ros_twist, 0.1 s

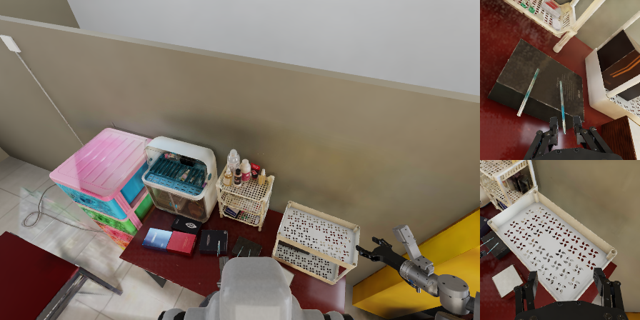R 263 -428 481, 74 33 -58, 41 -91 0, 72. L 321 5 57, 78 -51 -36, -19 -75 64, 21. Camera -63 48 1273, 68 0 -73, 2 -100 1

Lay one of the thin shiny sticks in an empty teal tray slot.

right_twist: {linear: {x: 0.000, y: 0.000, z: 0.000}, angular: {x: 0.00, y: 0.00, z: 0.00}}
right_gripper: {position: 0.072}
left_twist: {linear: {x: 0.034, y: -0.020, z: -0.025}, angular: {x: 0.00, y: 0.00, z: 0.00}}
left_gripper: {position: 0.021}
